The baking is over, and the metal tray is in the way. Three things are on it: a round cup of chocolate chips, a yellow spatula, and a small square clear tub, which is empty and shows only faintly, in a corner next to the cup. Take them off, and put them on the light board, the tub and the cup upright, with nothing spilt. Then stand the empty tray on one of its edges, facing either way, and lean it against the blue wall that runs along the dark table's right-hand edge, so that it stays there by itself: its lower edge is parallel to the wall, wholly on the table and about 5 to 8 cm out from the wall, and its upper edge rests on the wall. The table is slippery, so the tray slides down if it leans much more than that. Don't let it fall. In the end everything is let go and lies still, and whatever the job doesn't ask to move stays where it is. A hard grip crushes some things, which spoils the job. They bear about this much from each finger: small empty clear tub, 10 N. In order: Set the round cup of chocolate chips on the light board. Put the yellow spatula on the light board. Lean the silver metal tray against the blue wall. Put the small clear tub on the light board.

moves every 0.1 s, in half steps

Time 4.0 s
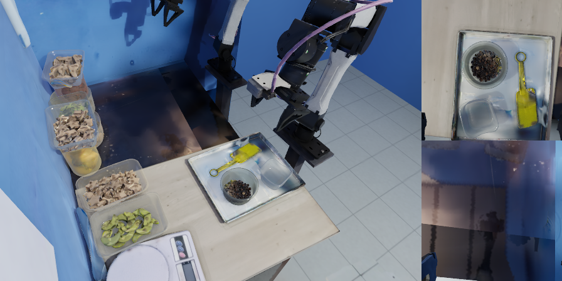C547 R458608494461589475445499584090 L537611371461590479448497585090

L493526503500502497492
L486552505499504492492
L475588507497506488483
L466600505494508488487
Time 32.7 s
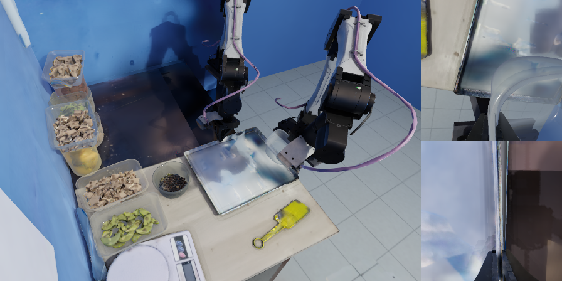C547 R515678418486595473455519587004 L561642366480596520432472567004

R447390593499498502498 L416514429498494496500
R447388587496494502498 L415512426498492496500
R445404586496494502498 L415512423498490496500
R441420591498492503498 L416514425498490496500
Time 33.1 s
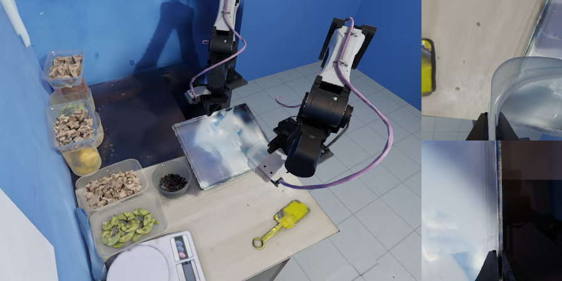C547 R504665437485597481456511589003 L546642354480596518431474568004

R440428590499490504498 L420524430499490494500
R437426583497490508498 L424530435500492493500
R435422579499488509498 L436548446502492494500
R431422578499488512498 L446564456502492494500
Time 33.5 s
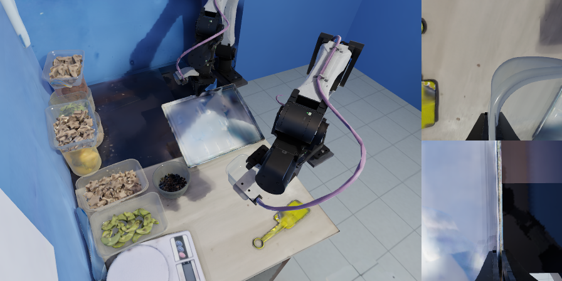C547 R494659453484598490457502590003 L535644345481597515430475567004

R428418576502486514498 L465578470502494494500
R424416578506486519498 L473584473501494496500
R419412574509484521498 L482588477
R414406571510484524498 L489594485
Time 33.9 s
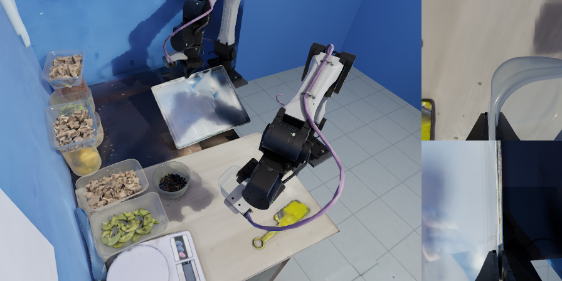C547 R481650473481598504455488589003 L530654342482597516428476565004

R408404572512484528498 L494598491
R408406576516484529498 L494598491
R405408580519484531498 L494596491
R402408580524484532498 L494596491
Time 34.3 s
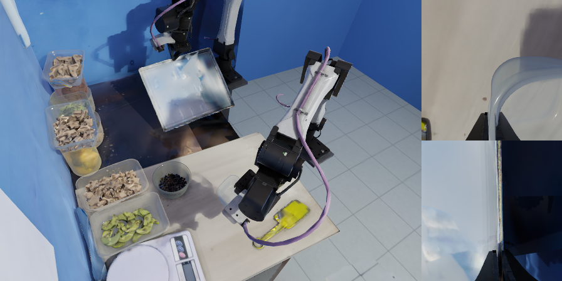C547 R468641488474595517454473585003 L530665342482597516427476564004

R400410580527484534498 L494590491
R396410582530484537498 L495584494
R391416582536484539498 L495570494
R388418582541486539498 L498560496
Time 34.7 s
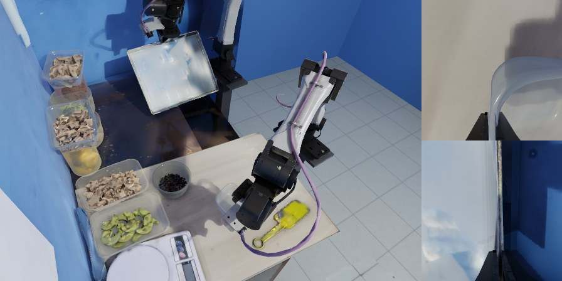C547 R455632504465588533454454576003 L530673341482597516427476564004

R383420576541486542498 L498548499
R380418574540486547498 L500540503
R378418570541486549498 L502536504
R380420566541488552498 L504534508
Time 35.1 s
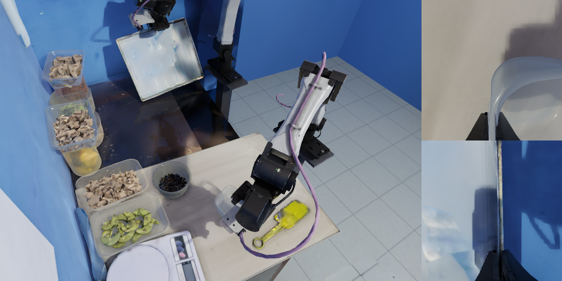C547 R444627516457577546455437563003 L529674340481597515427476565004

R390430556539490548498 L504534508504500495500
R403436548536492546498 L506534509504500495500
R418436535528494543498 L505528506
R430436528523496539498 L503518502
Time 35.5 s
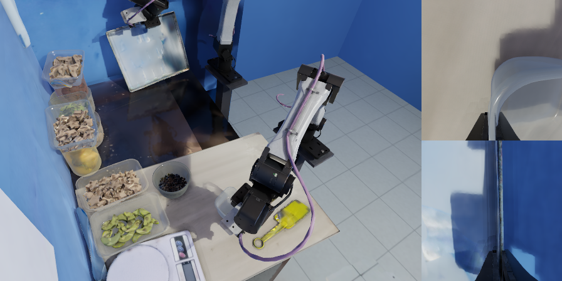C547 R431625525445562556460422548003 L530678341483597516427477564004

R450442518517498535498 L498506499
R463448510510500530498 L498500499
R472450504506500526498
R478452504504502525498
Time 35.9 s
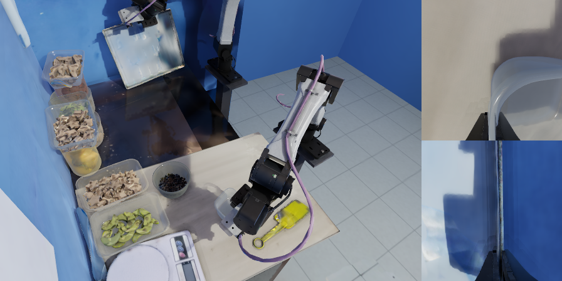C547 R428623526442558557462419543003 L530679341483597515427477564004

R480454503502504524498
R480454503501504526498
R482456501500504524498
R481460499498502523498
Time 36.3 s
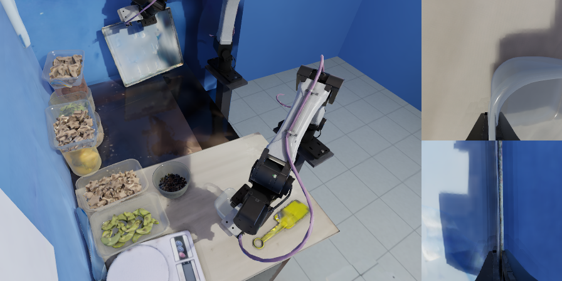C547 R428622527441555560464416541003 L530679341483597515427477564004

R485466497498502520498
R488472496495500516498
R494480495496500512498
R497488498497500508498
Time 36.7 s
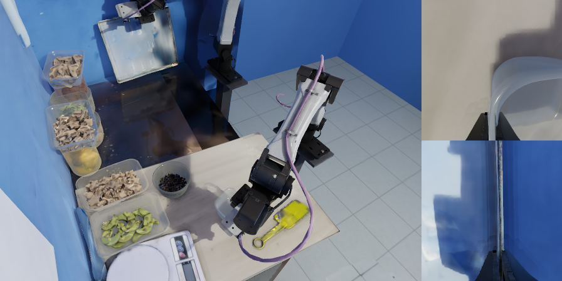C547 R426618527438551560471414542003 L530679341483597515427477564004

R500496497
hold
hold
hold
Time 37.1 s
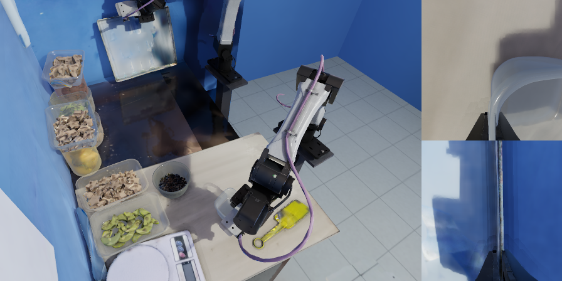C547 R426618527437550560472414542003 L530679341483597515427477564004

R500516503502502501498 L504474498502500501521
R499528504503506502498 L508450496502500501521
R497534508506508502498 L507426490500500500512
R491532509505508504498 L505404484
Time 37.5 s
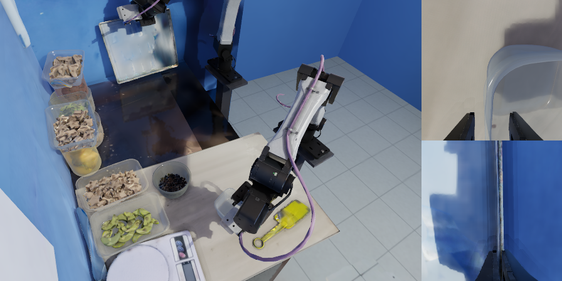C547 R426621528438549562473413541003 L530675341485597518427477564023

R486522509500506503498 L506406482495500504500
R483520510 L511412488495500504500
R485516507 L511434491
R489516505 L509452491
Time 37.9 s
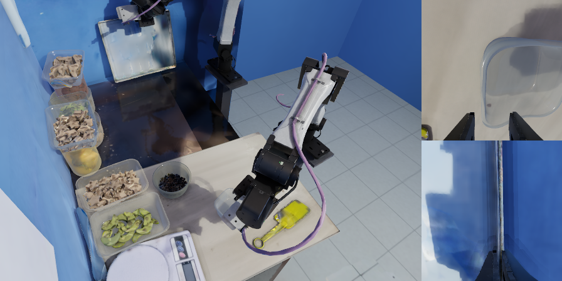C547 R425621529438547563476413542003 L531667341485597519426476563023

R491518499 L506464492495502504500
R491518499 L504468488494502505500
R491520499499500494498 L502468484491502506500
R492520497499500494498 L500468483491502506500
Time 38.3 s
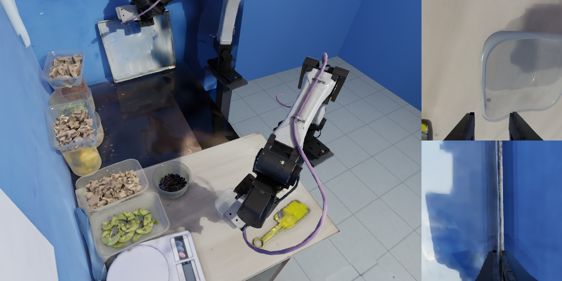C547 R425622529439547563475413542003 L531666341485597519426476563023

R494516498 L499472484491502506500
R497508498 L498478489494502505500
L501490496
hold
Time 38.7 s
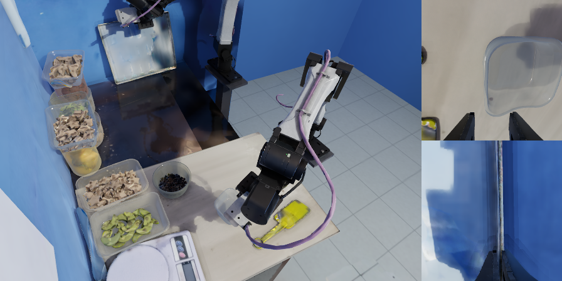C547 R425624529439548563474413542003 L531662339483597516427477565023

L499504502
L499504502
L499504502
L499504502
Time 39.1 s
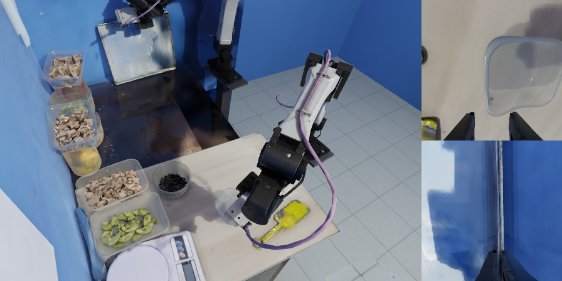C547 R424624529439549563474413542003 L531662339483597516428477565023

L499504502
L499504502
L499504502
L499504502
L499504502
L499504502
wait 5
R498502503499498502498
R496504505
R495508506496496505498
R495508506498496506498
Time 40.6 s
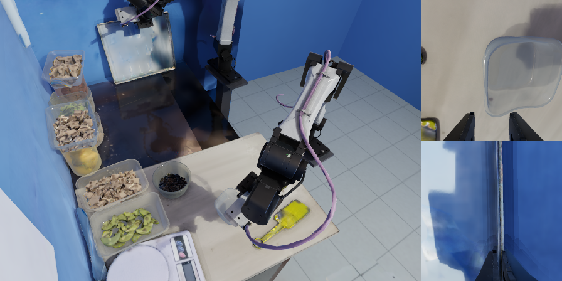C547 R424624530439549562475414544003 L531662339483597516428477565023

R498510503498496506498
R500504500
hold
hold
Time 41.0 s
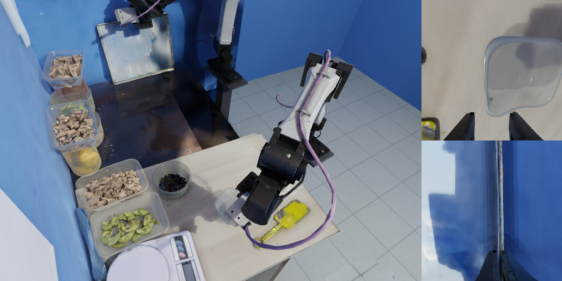C547 R423625531438549562475414544003 L531662339483597516428477565023

hold
hold
hold
hold
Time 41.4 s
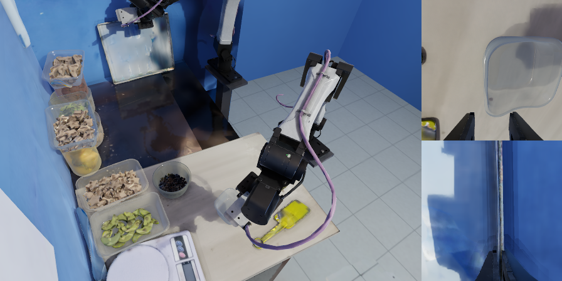C547 R424625531437548561476413543003 L531662339483597516428477565023

hold
hold
hold
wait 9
R505498494498500499522
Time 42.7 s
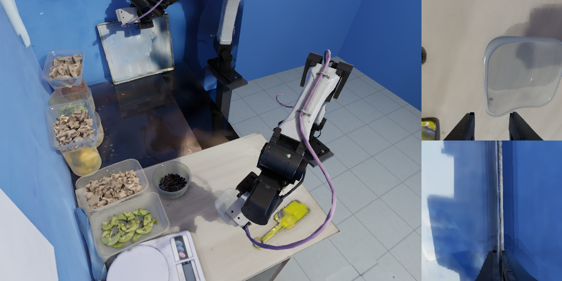C547 R424625531437548561476413543006 L531662339483597516428477565023

R511492488498500499522
R523480482501500498515
R536472474505498494500
R549462466507498490500
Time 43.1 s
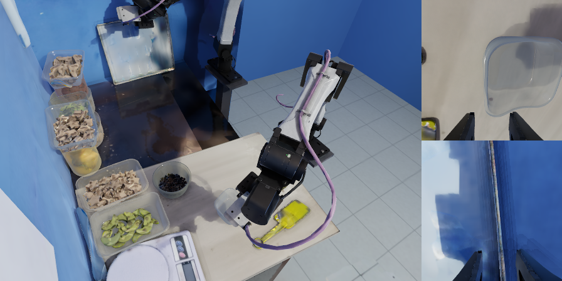C547 R425622526434548558480414548024 L531662339483597516428477565023

R558454468511502488500
R558458475512504487500
R555468486513504485500
R545484503515506483500
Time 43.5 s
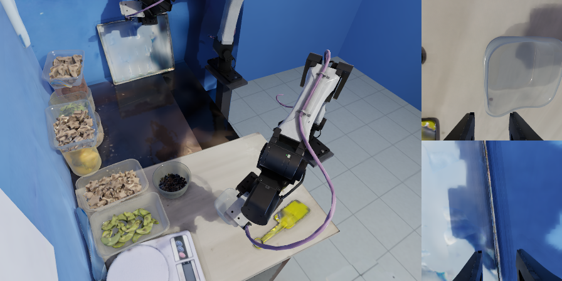C547 R430616519433548556481415550024 L531662339483597516428477565023

R533492512517504483500
R525494516518504486500
R519492514517502487500
R516492512515502489500
